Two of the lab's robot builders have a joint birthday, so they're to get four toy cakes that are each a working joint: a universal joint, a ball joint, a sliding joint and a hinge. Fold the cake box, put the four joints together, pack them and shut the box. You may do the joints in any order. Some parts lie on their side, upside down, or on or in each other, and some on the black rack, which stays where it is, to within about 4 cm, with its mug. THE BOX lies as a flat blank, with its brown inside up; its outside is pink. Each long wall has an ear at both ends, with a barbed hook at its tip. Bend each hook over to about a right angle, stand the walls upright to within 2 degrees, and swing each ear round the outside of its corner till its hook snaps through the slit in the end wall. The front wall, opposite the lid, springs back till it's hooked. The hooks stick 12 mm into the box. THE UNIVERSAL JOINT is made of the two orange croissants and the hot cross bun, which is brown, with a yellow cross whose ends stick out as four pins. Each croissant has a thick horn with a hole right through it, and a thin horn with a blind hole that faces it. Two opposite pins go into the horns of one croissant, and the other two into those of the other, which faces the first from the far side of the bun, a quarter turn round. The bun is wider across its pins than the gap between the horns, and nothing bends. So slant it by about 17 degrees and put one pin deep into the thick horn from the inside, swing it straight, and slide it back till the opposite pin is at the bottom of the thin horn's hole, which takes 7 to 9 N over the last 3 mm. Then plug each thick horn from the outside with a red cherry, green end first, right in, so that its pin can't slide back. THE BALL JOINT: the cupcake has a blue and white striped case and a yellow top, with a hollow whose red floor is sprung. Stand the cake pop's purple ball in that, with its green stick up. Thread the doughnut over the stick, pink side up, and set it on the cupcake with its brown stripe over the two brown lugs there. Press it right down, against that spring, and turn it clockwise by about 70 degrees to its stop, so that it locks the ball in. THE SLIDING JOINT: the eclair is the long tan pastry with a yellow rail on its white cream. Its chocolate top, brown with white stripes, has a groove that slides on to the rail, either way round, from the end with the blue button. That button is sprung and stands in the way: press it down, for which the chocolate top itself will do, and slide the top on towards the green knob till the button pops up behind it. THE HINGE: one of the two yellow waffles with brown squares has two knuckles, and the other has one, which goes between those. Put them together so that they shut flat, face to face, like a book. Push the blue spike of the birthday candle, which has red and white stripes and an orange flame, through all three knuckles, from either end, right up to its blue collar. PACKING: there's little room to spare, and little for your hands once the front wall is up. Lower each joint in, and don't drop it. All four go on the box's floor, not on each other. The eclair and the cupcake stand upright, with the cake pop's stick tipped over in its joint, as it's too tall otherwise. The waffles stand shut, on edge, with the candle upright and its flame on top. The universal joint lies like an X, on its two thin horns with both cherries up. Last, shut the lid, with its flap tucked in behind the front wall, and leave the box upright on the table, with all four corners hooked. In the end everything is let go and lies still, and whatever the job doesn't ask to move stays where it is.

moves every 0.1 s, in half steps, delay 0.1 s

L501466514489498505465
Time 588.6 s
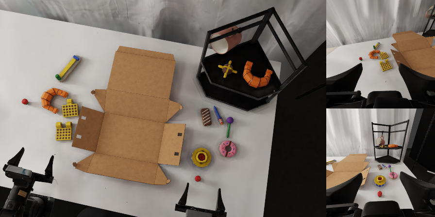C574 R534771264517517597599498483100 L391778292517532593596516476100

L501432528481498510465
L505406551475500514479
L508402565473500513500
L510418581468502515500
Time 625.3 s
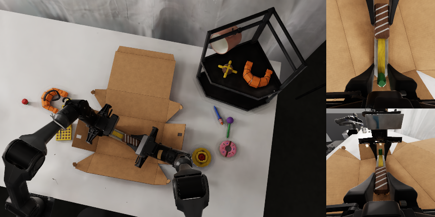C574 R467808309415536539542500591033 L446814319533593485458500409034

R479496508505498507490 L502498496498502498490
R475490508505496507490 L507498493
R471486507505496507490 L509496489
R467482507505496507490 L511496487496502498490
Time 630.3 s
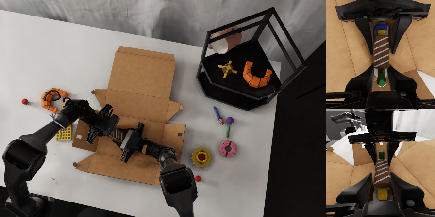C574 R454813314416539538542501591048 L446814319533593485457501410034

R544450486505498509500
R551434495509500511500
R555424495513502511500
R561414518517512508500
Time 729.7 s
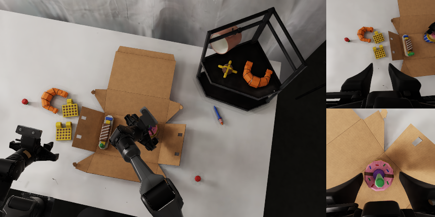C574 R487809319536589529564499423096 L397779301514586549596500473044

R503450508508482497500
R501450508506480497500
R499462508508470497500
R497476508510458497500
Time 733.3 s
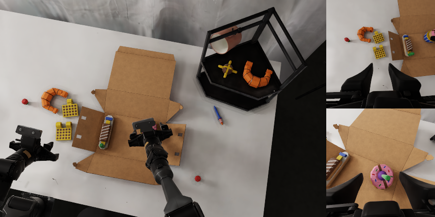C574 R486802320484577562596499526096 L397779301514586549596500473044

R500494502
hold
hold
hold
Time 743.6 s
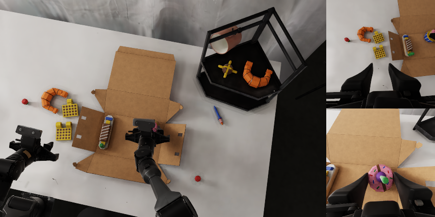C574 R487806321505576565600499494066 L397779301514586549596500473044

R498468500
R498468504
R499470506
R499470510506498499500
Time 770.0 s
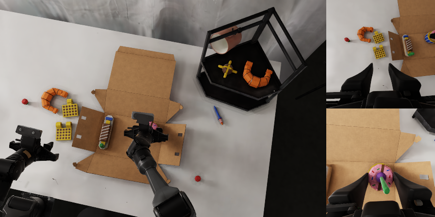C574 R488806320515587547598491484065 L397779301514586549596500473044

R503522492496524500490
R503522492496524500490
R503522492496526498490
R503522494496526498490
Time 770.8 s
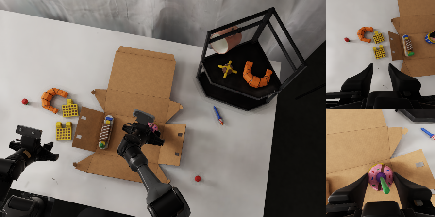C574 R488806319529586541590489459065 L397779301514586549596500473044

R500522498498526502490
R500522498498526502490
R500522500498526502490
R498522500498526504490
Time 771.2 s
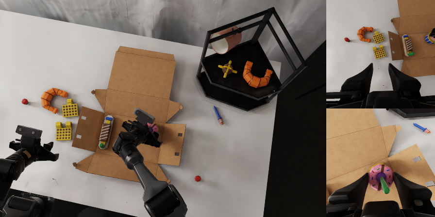C574 R488806319535586537584489446065 L397779301514586549596500473044

R498522500498524504490
R498522500498524504490
R498522502498516504490
R498522502498510504490
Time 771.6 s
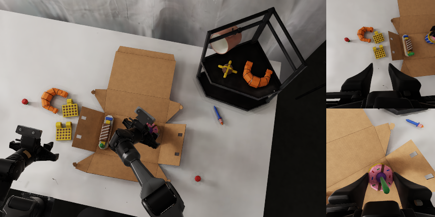C574 R488806318540586533576489436065 L397779301514586549596500473044

R496522502
R496522502
R496522502
R498522504
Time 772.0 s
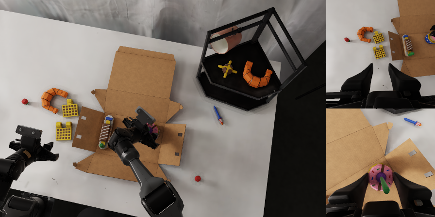C574 R488806318540586532575489435065 L397779301514586549596500473044

R498522504
R496522502
R496522502
R496522502
R498522504
R498522504
R496522502
R498514502
R500500500500500500490
R500494500
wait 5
R500498502500500500526
R500498502500500500526
R500498502500500502521
R502494502
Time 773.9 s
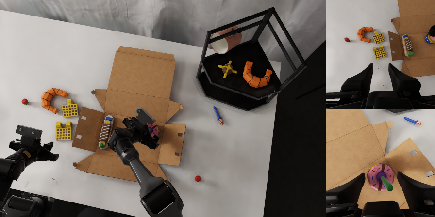C574 R488806318540586531575488434089 L397779301514586549596500473044

R502492502
R500492504
R500492504
R498490502506488505500
R498488502511476509500
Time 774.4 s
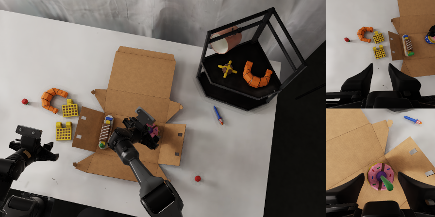C574 R488807317540586531575488435089 L397779301514586549596500473044

R496484502513468513500
R493478507516464518500
R495478512513460513500
R499482512509458507500
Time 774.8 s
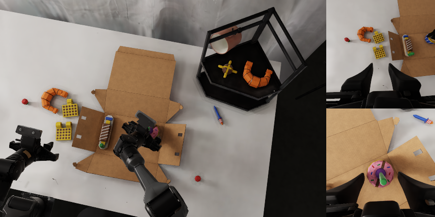C574 R487806316527588540586497448089 L397779301514586549596500473044

R499484510508454503500
R499486510506454501500
R499484510506452501500
R499484510506452501500
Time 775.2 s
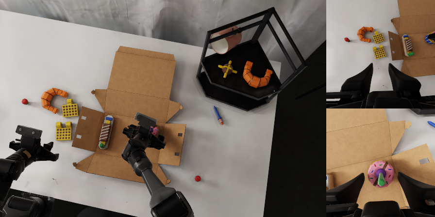C574 R487807317516588545595498470089 L397779301514586549596500473044

R499484508506454503500
R497484506506454503500
R497484506506454503500
R495484506506454503500
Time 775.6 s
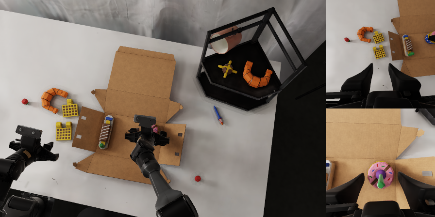C574 R488807317504588548600498495089 L397779301514586549596500473044

R495486506506456503500
R495490506508456503500
R497488508508456503500
R497484508508456503500
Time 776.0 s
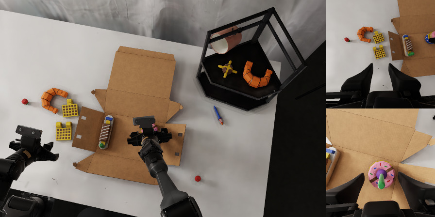C574 R487808317492588546598498519089 L397779301514586549596500473044

R499482508508464503500
R499480508508472503500
R501480508508484503500
R501480510510492503500
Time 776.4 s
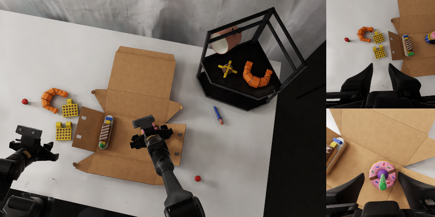C574 R486808317483589543593500536089 L397779301514586549596500473044

R501482510510498503500
R503480510508500503500
R505480511508500503500
R505482509508500501500
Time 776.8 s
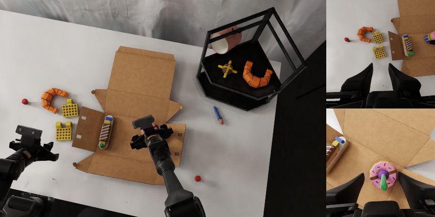C574 R486808317482588543593501538089 L397779301514586549596500473044

R503482508508500501500
R503480508508502503500
R503480508508502503500
R503480508508502501500
R503482508508500501500
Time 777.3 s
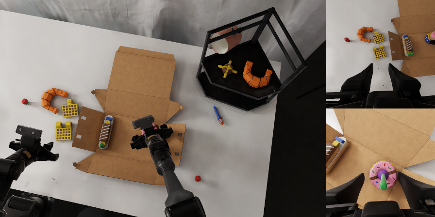C574 R486808317482588543593501537089 L397779301514586549596500473044

R503482508508500503500
R501482508508500503500
R503482508508500503500
R503482508508502503500
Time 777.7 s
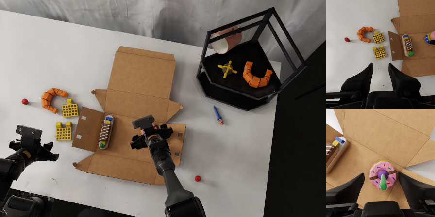C574 R486808317482588543593500538089 L397779301514586549596500473044

R503482508508502501500
R503482508508502501500
R503482508508502503500
R501482508508500503500
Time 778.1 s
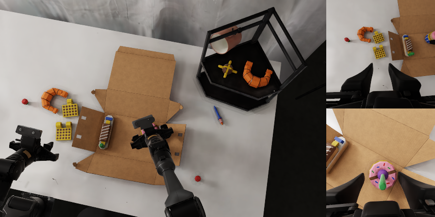C574 R487808317482588543593500537089 L397779301514586549596500473044

R501482508508500503500
R501482508508500503500
R501480508508500503500
R503482508508500501500
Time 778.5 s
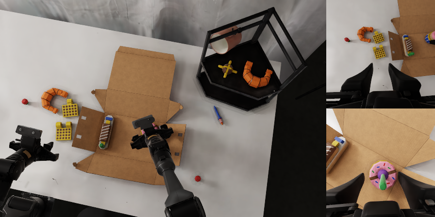C574 R486808317482588543593500537089 L397779301514586549596500473044

R503482508508500501500
R503482510508500503500
R503482508508500503500
R503480508508500501500
R503482510508502501500
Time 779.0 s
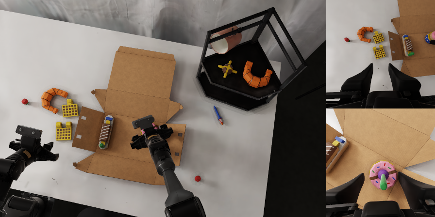C574 R486808317482588543593501538089 L397779301514586549596500473044

R503482510508502503500
R503480508508502503500
R501482508508500503500
R503482508508500503500
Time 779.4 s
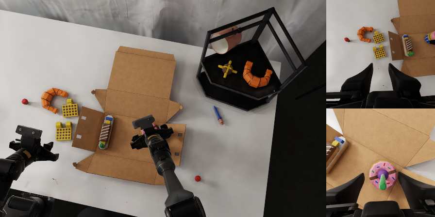C574 R487808317482588543593500537089 L397779301514586549596500473044

R503482508508500501495
R503480510508502501495
R503482510508502503491
R503482508508502503491
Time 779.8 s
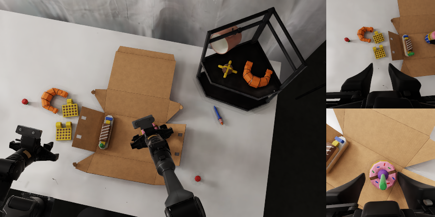C574 R487808317482588543593500537082 L397779301514586549596500473044

R501482508508500503491
R501482508508500503491
R501480508508500501491
R503482508508500501491
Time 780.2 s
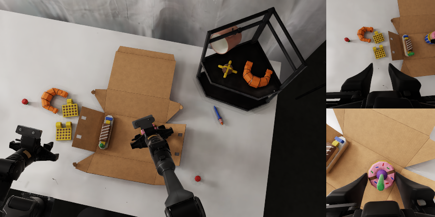C574 R487808317482588543593500537068 L397779301514586549596500473044

R501482508508502503491
R501482508508500503491
R501482508508500503495
R501482508508500503495
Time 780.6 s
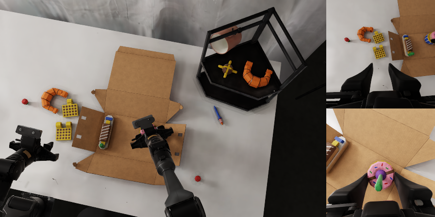C574 R487808317482588543593500538066 L397779301514586549596500473044

R501482508508502503495
R503482508508502503506
R503482508508502503500
R501482508508502503500
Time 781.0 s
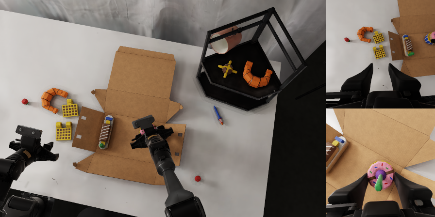C574 R486808317482588543593500538066 L397779301514586549596500473044

R503482508508500501500
R503482508508502503500
R501482508508502503500
R501482508508502503500
R501482508508502503500
R501482508508500503500
R501480508508500503500
R503482508508500501500
R503482508508502501500
R503486510508502503500
R501492510508502503500
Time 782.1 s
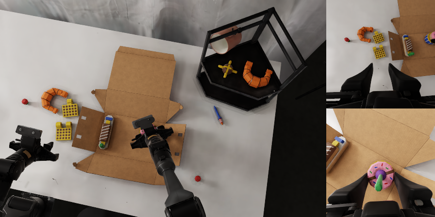C574 R487808317482588543593500537066 L397779301514586549596500473044

R501490508508500503500
R501490508508500503500
R501490508508508503500
R503490508506516503500
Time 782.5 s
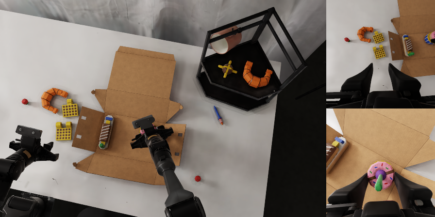C574 R486808317482588544593501537066 L397779301514586549596500473044

R503490508506524503500
R501490506506524501500
R499490506506524501500
R500490504506524501500
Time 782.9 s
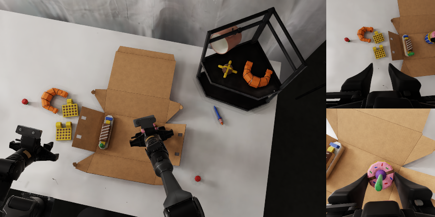C574 R487808317489588547597500524066 L397779301514586549596500473043

R500490504504522502500
R499490506504520502500
R497490506504512502500
R497490506504506502500
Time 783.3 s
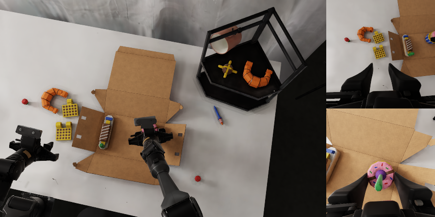C574 R488808317495587548599500512066 L397779301514586549596500473043

R495490508
R495490508
R495490508
R495490508
R495490508
R495490506
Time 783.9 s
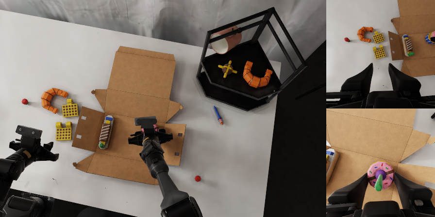C574 R488808317495587548599500511066 L397779301514586549596500473043

R495492506
R496492504
R496492504
R498492504
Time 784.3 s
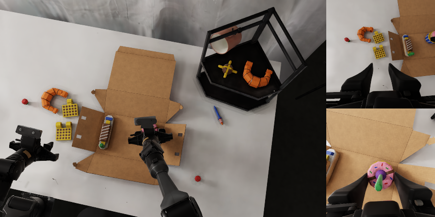C574 R488807317495587549599500511066 L397779301514586549596500473043

R498492504
R498492504
R498492504
R497492506
R497492506
R498492504
R498492504
R498492504502498500490
R498492504
R498492504
R498494504
R498494504
R498486502
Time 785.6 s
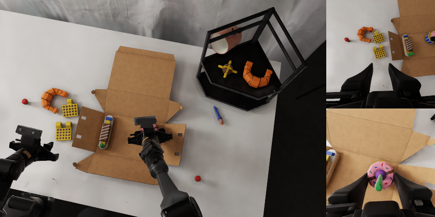C574 R488807318495587549599500511066 L397779301514586549596500473043

R500476502
R500468500
R500462500
R500458500
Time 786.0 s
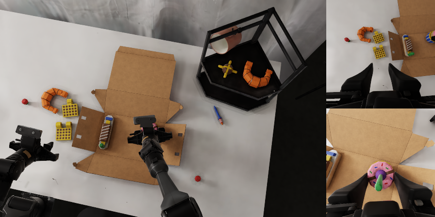C574 R487805318495587548599499512066 L397779301514586549596500473043

R498458500
R500468500
R500478500
R500486500
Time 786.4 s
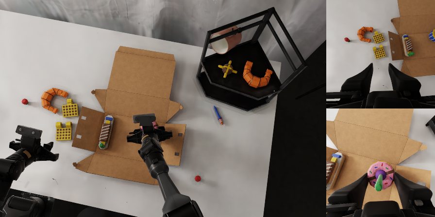C574 R487801318495587549599499512066 L397779301514586549596500473043

R500488500
R500488500
R500488500
R500488500
R500488500
R500488500
R500490500
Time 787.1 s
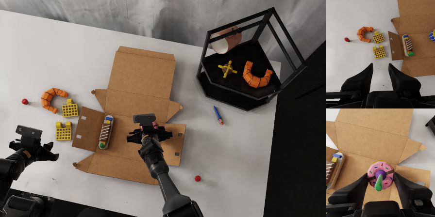C574 R487800318495587549599499512066 L397779301514586549596500473043

R500494500
hold
hold
hold
R494470501501502506490 L491502529512498505540
